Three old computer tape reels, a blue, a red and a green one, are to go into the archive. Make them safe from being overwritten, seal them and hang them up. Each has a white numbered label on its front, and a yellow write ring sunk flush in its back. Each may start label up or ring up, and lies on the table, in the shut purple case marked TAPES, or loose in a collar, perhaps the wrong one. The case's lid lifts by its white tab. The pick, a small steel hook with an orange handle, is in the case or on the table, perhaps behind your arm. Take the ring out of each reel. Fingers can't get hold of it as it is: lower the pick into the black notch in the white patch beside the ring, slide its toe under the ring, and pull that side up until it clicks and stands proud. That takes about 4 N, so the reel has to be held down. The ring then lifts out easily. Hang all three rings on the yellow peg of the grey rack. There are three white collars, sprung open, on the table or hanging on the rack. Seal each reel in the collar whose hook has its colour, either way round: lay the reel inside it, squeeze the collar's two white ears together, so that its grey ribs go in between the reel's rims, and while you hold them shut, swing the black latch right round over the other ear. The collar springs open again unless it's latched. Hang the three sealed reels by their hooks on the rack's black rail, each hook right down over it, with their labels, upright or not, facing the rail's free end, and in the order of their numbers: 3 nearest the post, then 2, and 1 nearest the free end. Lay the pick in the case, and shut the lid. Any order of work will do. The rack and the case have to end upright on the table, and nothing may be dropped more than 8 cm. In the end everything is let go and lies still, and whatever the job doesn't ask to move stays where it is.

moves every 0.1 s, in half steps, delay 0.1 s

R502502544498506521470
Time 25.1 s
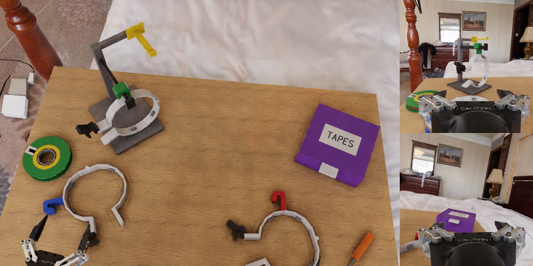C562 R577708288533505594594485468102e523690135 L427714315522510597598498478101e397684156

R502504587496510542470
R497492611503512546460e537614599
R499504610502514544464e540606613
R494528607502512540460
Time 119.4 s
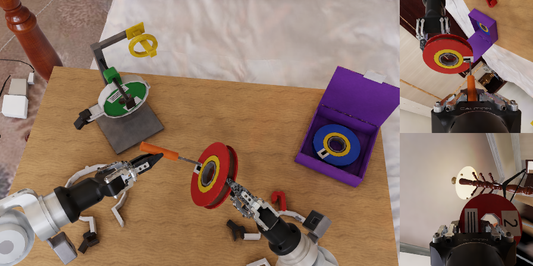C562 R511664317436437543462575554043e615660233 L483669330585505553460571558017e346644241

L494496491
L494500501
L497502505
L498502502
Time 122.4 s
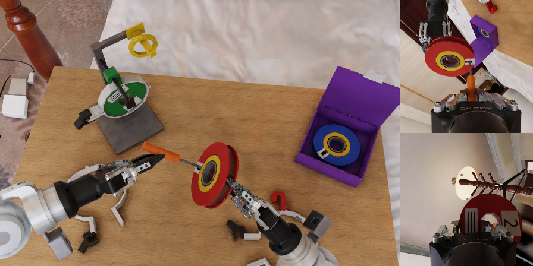C562 R512664317436437544462575554043e615660233 L484670330587509548461572557017e346644242

L507508497
L506506497
L506506497
L507506497
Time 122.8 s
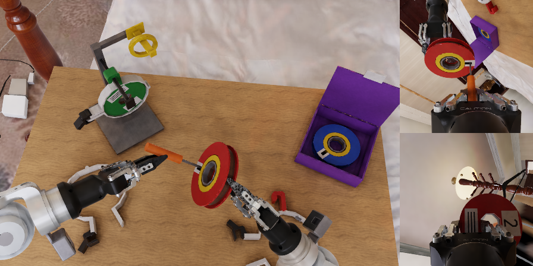C562 R512664317436437544462575554043e615660233 L485670329587509548461572557017e346645243

L507506497
L506506497
L504504497
L504504497
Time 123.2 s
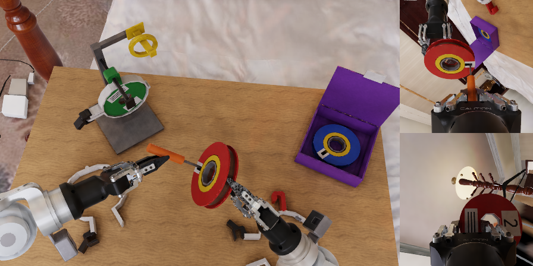C562 R512664317436437544462575554043e615660233 L486671329587509548461572557017e347645244

L502504498
L502504498
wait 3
L503496495
L505492493
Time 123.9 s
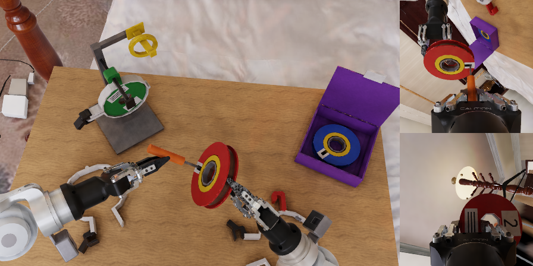C562 R512664317436437544462575554043e615660233 L486671329587509548461572557017e347645244

L505490493
L504486491
L499486494
L492488500
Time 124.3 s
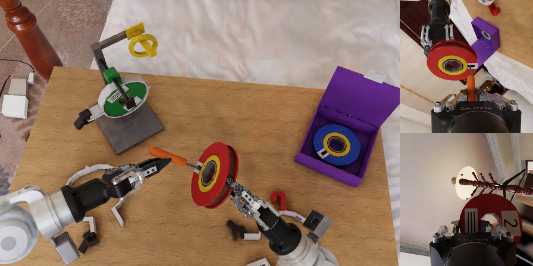C562 R512664317436437544462575554043e615660233 L487670328587509548461572557017e347645244

L487488505
L485488505
L485496509
R505502503 L487504515
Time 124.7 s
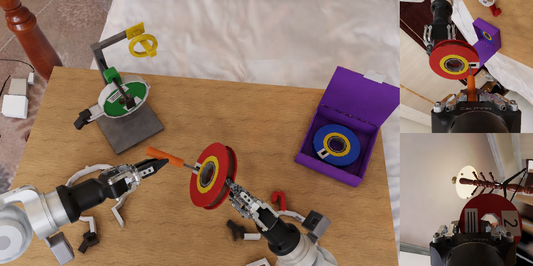C562 R511664317436437543462575553043e614660233 L485669327588509547462573557017e346644242

R505502503 L483504516
L478498512
L463486509
L451472511
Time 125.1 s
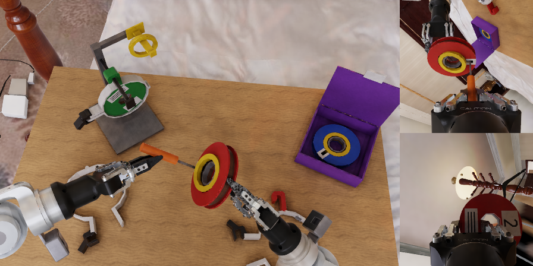C562 R512664317436437543462575554043e615660233 L482668328588509547462573557017e346643240

L465476511
L485490509
L496498503
hold
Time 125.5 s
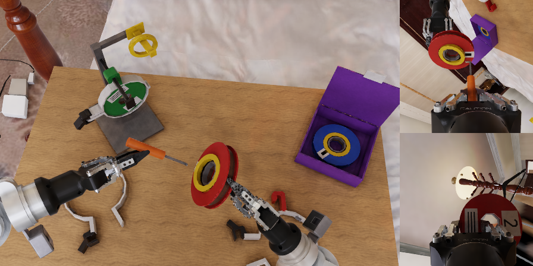C562 R512664317436437543462575554043e615660233 L477665330587509548461572557017e345640235

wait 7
L486500511483492483490
L472502524465484464490
L463514531457480457490
L464516535459480457490
L469514540463478456490
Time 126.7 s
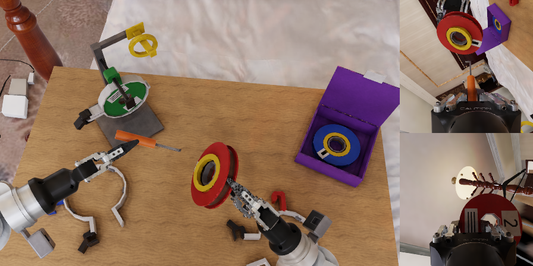C562 R512664317436437543462575554043e615660233 L471664335583499556478591534017e345640235

L472514544465478454490
L483516548466480451490
L486518556468478451490
L501526557468480449490
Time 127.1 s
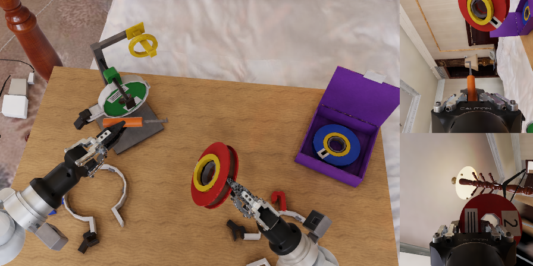C562 R512664317436437543462575554043e615660233 L465664346569487571509599509017e346644241

L509534557468482449490
L519548555466482451490
L525554554466480451490
L533564545465482454490
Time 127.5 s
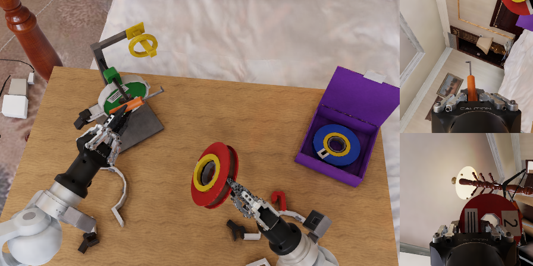C562 R512664317436437543462575554043e615660233 L466671359551482584546588491017e352655255

L534572540463482454490
L534582530459480457490
L537586522458480459490
L536590509454478462490
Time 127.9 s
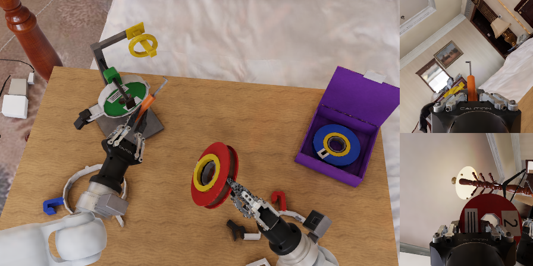C562 R512664317436437543462575554043e615660233 L471686367533494594574563478017e363671268

L535594502453478466490
L536594485451478469490
L532596478450476471490
L536592465448478475490
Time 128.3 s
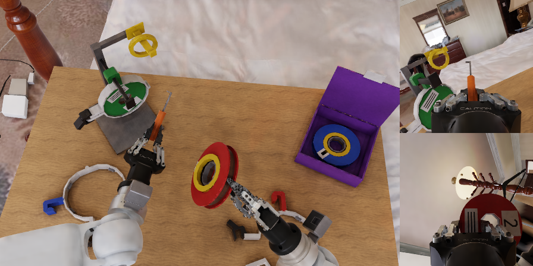C562 R512664317436437543462575554043e615660233 L477706367517523596591534476017e376685273

L533590457447478477490
L533582447447478479490
L532580441446478482490
L524574455461486487490
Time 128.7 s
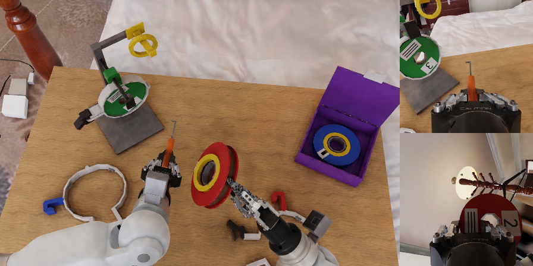C562 R512664317436437543462575554043e615660233 L482725357508557582598511483017e388697275

L515570471474490491490e519510503
L505566483485494497490e502500502
L503546495
L504526497
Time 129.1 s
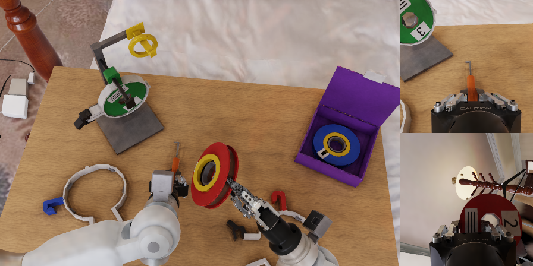C562 R512664317436437543462575554043e615660233 L484738352506569572599503489017e394700275

L503514493
L504504497
L504504497
L503504495
L505502495
L504502497
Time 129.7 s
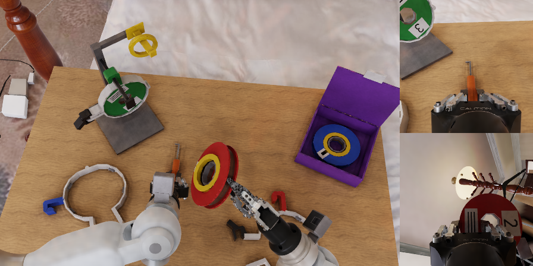C562 R512664317436437543462575554043e615660233 L484740352506569572599503489017e393701275

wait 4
L500500500500502500518
L500500500500502500518
L498500500500500500515
L500500498500500500505
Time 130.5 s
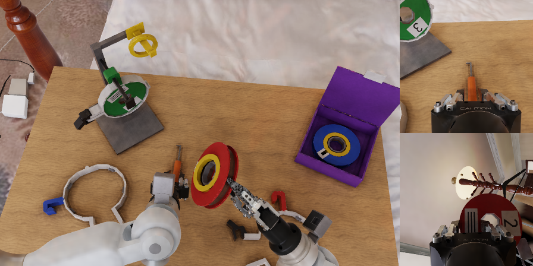C562 R512664317436437543462575554043e615660233 L485741352507569572599503488031e393701275

hold
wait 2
L497474472504502497500
L495446444505504495500
L503440442519520484500
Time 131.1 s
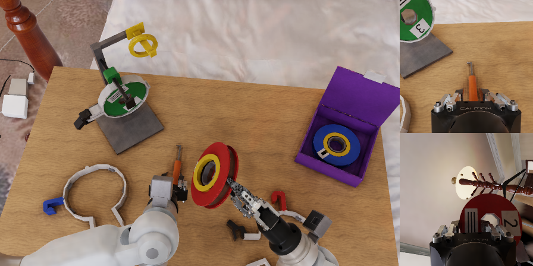C562 R512664317436437543462575554043e615660233 L484737348507568572599503487034e390699273

L509446460535534471500
L495462460538540474500
L497460462537542479500
L498454468537544481496
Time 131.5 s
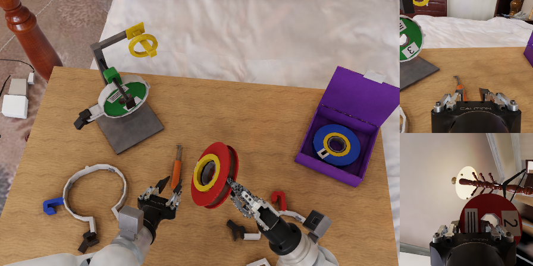C562 R512664317436437543462575554043e615660233 L486725341538544581592491462034e370690261

L498454470538546485500
L497452474537546491495
L494450479538546495500
L495444483539546501500
